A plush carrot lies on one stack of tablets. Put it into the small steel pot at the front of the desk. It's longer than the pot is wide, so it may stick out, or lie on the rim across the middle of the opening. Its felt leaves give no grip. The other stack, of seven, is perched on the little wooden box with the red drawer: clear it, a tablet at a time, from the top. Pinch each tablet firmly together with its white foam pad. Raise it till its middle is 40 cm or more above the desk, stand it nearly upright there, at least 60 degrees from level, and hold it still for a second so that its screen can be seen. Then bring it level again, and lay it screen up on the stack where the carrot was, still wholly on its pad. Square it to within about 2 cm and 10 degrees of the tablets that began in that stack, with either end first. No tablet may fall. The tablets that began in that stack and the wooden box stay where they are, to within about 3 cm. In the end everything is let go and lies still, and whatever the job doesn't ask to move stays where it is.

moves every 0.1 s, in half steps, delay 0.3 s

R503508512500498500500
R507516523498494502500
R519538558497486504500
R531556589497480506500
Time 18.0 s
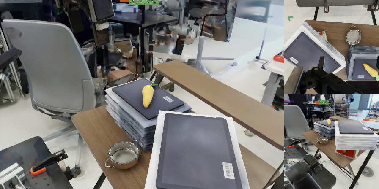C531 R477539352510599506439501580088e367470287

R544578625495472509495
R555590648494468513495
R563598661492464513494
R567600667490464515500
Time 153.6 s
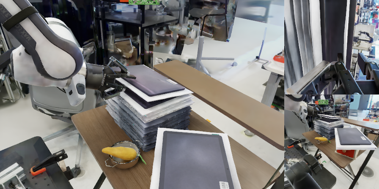C531 R491597425580540545532408524032e400477344

R461520477491502509500
R470516488493502507500
R477514493493502507500
R479518495493502507500
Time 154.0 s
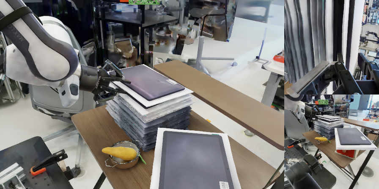C531 R487599421578544543536411527032e400476341

R479522493493502507500
R481522494493500507500
R488518498495500505500
R494510501
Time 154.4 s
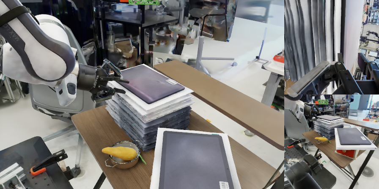C531 R485599420578546543537411528032e400475339

R500506500
R502504502
R504504501
R504502501
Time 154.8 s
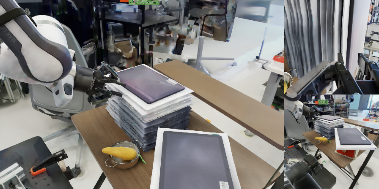C531 R483600420577548542539413530032e399475340

R504502501
R504502501
R504502501
R504502503
R504500503
R504500503
R502498504
hold
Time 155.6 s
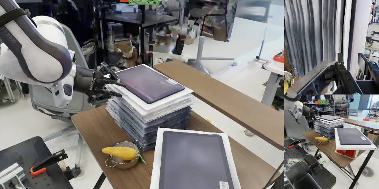C531 R483601420577548541539413530032e399475340

hold
hold
hold
hold
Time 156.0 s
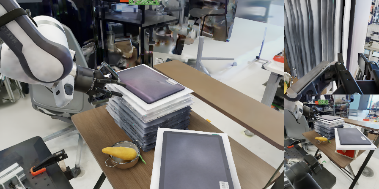C531 R484601420577548541538413530032e399475340

R492500497
R483496496
R481494478498508502494
R477492461499514504494
R496492418497528504490
R515492381497538504494
R540494342497550504491
R554500318496558502495
R554514304497562504495
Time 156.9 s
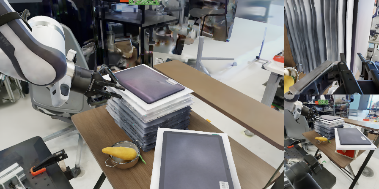C531 R484602414580551531545414526019e400474338

R547526298495564505500
R534542304497564504500
R527552311497562504500
R522552338496554502500
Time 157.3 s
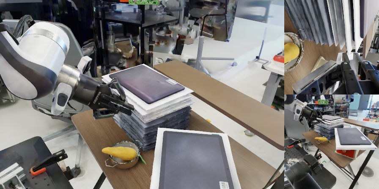C531 R494605388584555505554417511013e402473334

R523548364496546501500
R524534406496532499500
R529522440498520496500
R526510468499510496500
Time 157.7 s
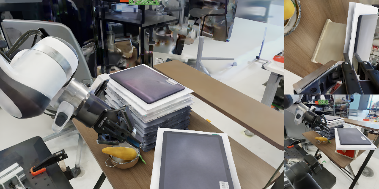C531 R499613363579558481558419495013e406474335

R522506485499506496500
R513504492
R505504495
R501504496
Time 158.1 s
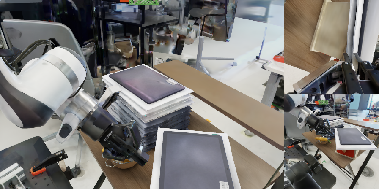C531 R503615356578557474557418492013e408476338

R499504496
R499502496
hold
hold
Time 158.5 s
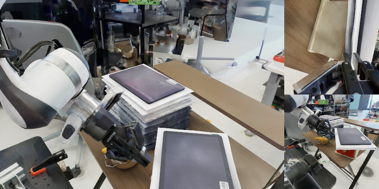C531 R504615356578557473557418491013e408477340

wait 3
R502500500
R506500499
R510500499
R514498500
R516498500
R516500500
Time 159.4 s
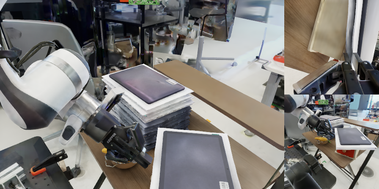C531 R504616355578557473557418491013e409477340

R516500500
R516500500
R516500502
R516500502
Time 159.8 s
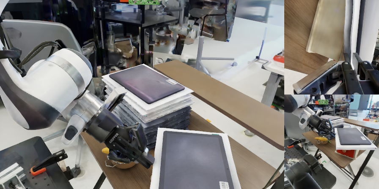C531 R505615355577557472556418489013e409477340

R514502502
R514502502
R512502500
R512502502498494500500
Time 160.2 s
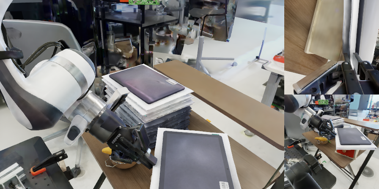C531 R507616354577557472556418489013e410478341

R512502502498494500500
R512502502
R514502502
R514502502
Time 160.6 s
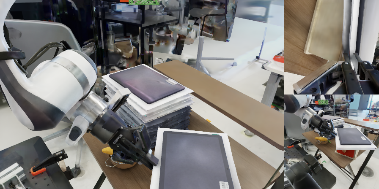C531 R507616354577557472557418489013e410478341

R514502502
R514502500
R514502500
R512502500
R512502500
R512502500
R512502500
R512502500
R504498501
R494496503
R490494503
R486490504
R483492506
R478492505
R478492505
R480492503
R484490500
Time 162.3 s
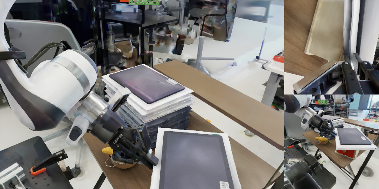C531 R507616355577558473557419490013e410478341

R484490500
R484490500
R484490500
R486490498
R492490497
R498490496
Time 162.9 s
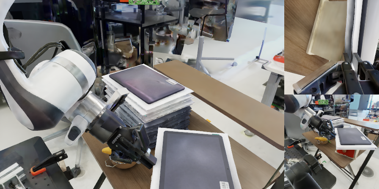C531 R506616356577558473557419490013e410478341

R504492498
R506496499
R506498499
R504500499
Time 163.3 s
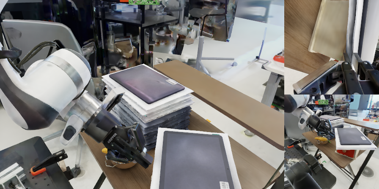C531 R504615355578557473557418490013e409477339

R504502499
R504502499
R504502499
R504502499
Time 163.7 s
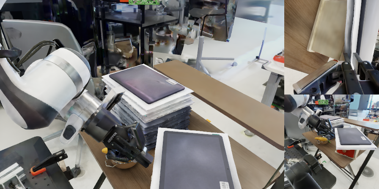C531 R504615355578557474557418491013e409477339

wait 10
R504502501
R508504501
R512504500
R514504498
R512504500
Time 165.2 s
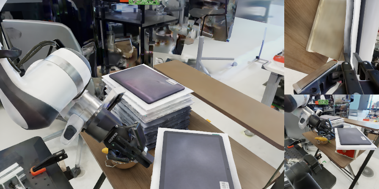C531 R505615355578557473557418491013e409477339

R510504501
R508506501
R508506501
R508508501
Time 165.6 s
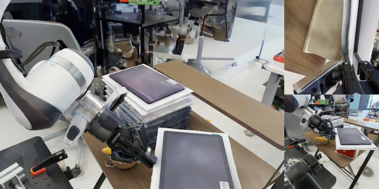C531 R507615354578556473556417492013e410477340

R508508501
R506508501
R506508501
R506506503
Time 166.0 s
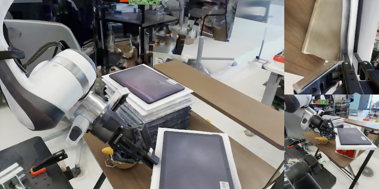C531 R508615354578556473556418492013e410478340

R506506503
R506506501
R506506501
R506506501
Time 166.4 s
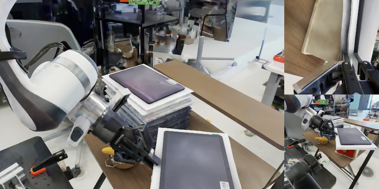C531 R509616354578556473556418492013e411478341

R506506501
R506506501
R504506501
R502506502
R502506500
R500506500
R500506500
R500504500502500500487
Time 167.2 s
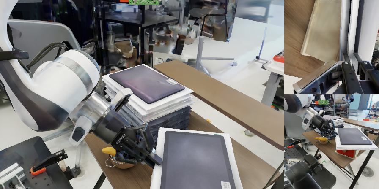C531 R509616354578557473557418492013e411479341

R502502500502500500487
R502498500502500500490
R500494500500502500493
R488490500498502488493
R475484497497504476493
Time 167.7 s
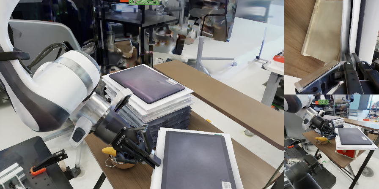C531 R510616354578557474557418492007e411479342

R457482493493508463493
R438482490490510453493
R424486487490512451493
R419488482490514451494
R423490480488516455495
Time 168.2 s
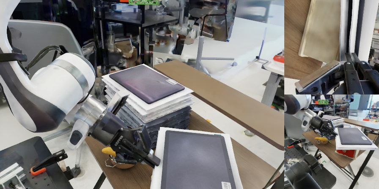C531 R508615354584546471546412492006e409481346

R431490477489516459495
R442494475490514469495
R455498477493512479496
R469498480496510486496
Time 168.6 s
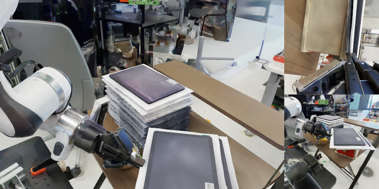C531 R498616354590527466526404494004e403486356

R475496481497508492496
R475494481498508496496
R476494483498508498496
R476494483498508498496
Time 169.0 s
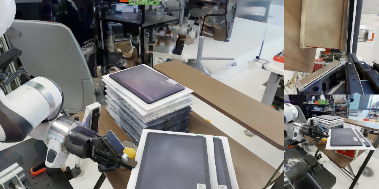C531 R495616353591519464518402495003e400491361

R476494483498508498496
R478494483498506498496
R482494486
R488496487
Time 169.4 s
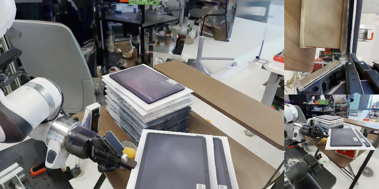C531 R495616353591518462517402494003e400491362

R493496491
R497496494
R499496496
hold
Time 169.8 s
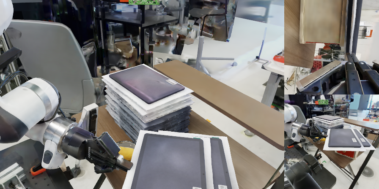C531 R493616351590517461516401495003e399491362

hold
hold
hold
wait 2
R502498502
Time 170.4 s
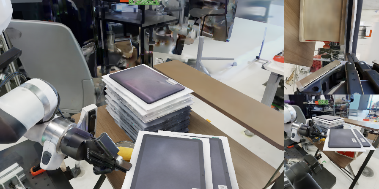C531 R492616351590517461516401496003e399491362

R504498503
R504498503
R504498503
R508496503500500500540
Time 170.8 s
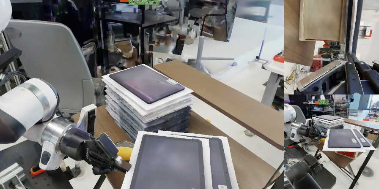C531 R492616351590517461517402496003e399491362

R512496500500500500540
R516498500500498500538
R520500501500494500528
R534506502500486500519
R547510504500478500510
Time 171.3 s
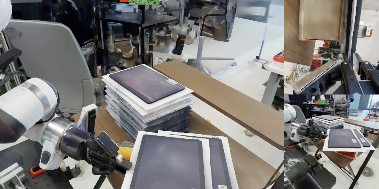C531 R492615350590517460517402496025e399490361

R553512501502478500500
R552514497504480499500
R538514501504486499500
R527512505504490499500
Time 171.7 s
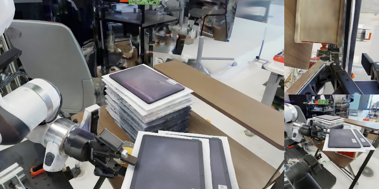C531 R497615349592517465517402498044e401490360

R515512510504492499500
R510510515504492498500
R508508515504492498500
R508504515503492496500
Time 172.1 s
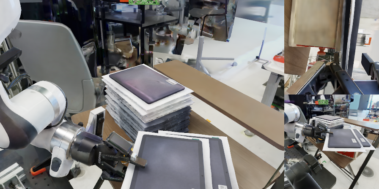C531 R501614348593517467518402498044e403490360

R508502515503492496493
R508498515503492494493
R508494515501492494484
R508492515501492492489
R508488515501492492482
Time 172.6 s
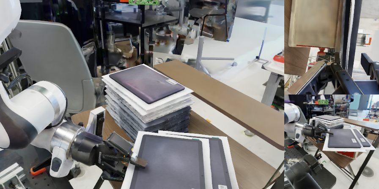C531 R501615348593517467518402498037e403490360

R508486515501492490490
R508484515501492490476
R506488513501492492482
R506486513501492490484
